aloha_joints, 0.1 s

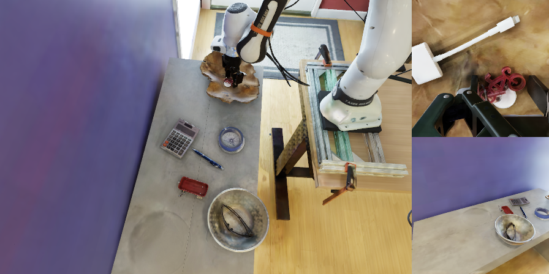R joints -37 27 11 -142 -8 166 -47, 407 -163 22, -4 7 -100, -50 86 8, 63. Camera 470 595 937, 3 -46 -89, -100 -7 0
[-0.641, 0.478, 0.199, -2.482, -0.147, 2.901, -0.825, 0.71]

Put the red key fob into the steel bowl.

[-0.644, 0.473, 0.201, -2.487, -0.146, 2.899, -0.827, 0.71]
